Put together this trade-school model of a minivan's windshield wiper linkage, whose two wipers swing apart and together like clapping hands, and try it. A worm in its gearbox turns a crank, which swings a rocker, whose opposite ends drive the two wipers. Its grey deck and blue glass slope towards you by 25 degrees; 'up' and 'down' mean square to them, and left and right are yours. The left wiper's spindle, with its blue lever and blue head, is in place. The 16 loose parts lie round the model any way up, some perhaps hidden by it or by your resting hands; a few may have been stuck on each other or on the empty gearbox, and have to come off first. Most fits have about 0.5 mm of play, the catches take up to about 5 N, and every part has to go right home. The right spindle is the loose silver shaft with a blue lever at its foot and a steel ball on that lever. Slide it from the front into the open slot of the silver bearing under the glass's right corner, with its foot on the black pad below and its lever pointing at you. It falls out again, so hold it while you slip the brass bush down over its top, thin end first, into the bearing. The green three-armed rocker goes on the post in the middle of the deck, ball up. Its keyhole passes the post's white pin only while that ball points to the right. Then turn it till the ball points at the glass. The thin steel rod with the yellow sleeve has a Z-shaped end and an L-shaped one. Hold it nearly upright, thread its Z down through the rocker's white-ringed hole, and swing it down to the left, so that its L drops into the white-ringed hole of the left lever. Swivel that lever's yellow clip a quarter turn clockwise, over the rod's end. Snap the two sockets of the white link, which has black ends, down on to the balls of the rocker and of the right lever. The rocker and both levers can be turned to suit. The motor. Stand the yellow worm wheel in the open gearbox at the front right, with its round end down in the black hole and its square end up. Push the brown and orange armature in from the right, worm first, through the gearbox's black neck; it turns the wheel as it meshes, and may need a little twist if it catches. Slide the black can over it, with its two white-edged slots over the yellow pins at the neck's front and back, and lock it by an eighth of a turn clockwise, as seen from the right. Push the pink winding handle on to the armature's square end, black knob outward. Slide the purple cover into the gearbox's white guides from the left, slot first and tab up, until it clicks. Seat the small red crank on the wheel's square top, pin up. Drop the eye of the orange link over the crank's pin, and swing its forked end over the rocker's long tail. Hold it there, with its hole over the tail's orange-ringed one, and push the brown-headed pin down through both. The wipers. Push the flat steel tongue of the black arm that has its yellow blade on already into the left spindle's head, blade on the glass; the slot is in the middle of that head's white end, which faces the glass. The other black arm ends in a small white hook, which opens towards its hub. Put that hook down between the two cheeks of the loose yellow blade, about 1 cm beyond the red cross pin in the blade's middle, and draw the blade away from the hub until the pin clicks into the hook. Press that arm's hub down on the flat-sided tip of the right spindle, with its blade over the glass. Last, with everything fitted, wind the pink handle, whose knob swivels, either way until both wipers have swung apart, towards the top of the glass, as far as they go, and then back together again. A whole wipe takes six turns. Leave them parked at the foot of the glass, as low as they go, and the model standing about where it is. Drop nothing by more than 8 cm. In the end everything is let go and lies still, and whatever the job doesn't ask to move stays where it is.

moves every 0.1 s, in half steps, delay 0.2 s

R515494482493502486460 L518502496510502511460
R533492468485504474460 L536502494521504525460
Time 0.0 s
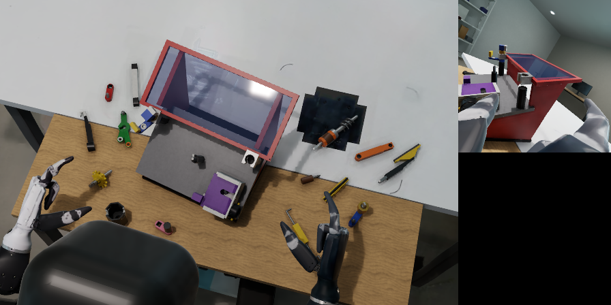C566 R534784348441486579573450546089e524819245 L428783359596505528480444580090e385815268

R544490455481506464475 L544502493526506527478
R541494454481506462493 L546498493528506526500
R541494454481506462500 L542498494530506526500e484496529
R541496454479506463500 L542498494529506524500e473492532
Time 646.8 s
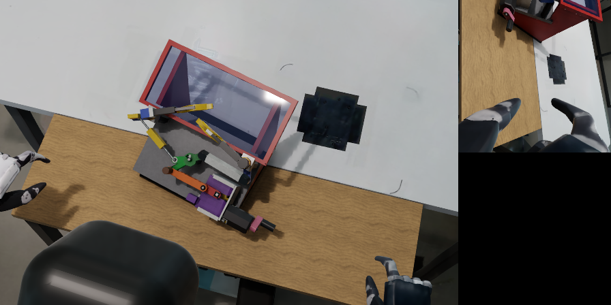C566 R562775318475561575528430566034e549811233 L413775363564569535518443580038e354794279

hold
hold
hold
hold
hold
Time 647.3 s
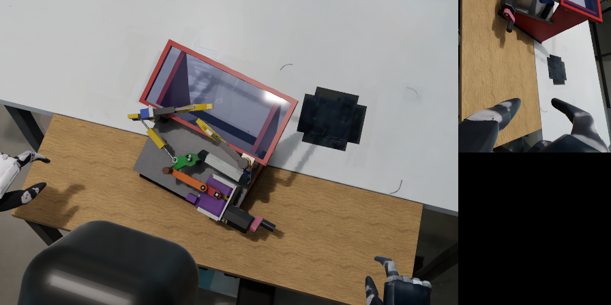C566 R562775318475561575528430566034e549811233 L413775363564569535518443580038e354794279

hold
hold
hold
hold
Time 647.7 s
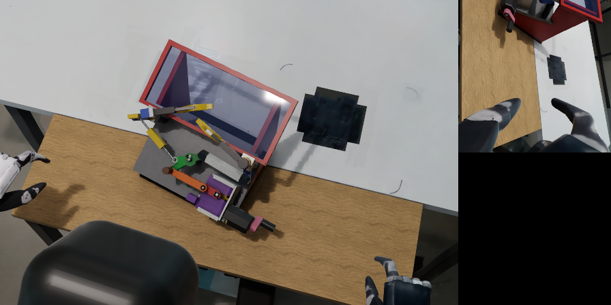C566 R562774318475561575528430566034e549811233 L413775363564569535518443580038e354794279

hold
hold
hold
hold
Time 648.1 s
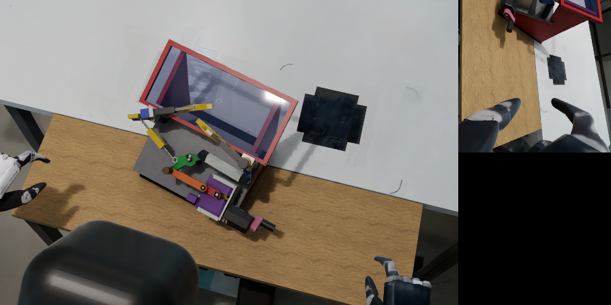C566 R562774318475561575528430566034e549811233 L413775363564569535518443580038e354794279

hold
hold
hold
hold
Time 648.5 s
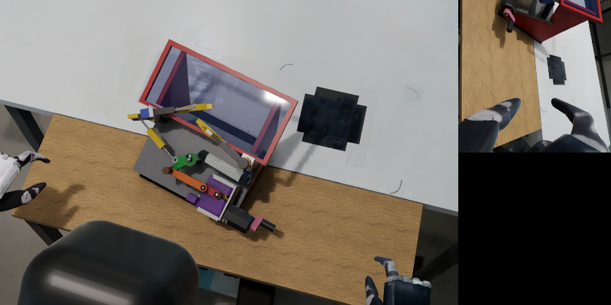C566 R562774318475561575528430566034e549811233 L413775363564569535518443580038e354794279

done
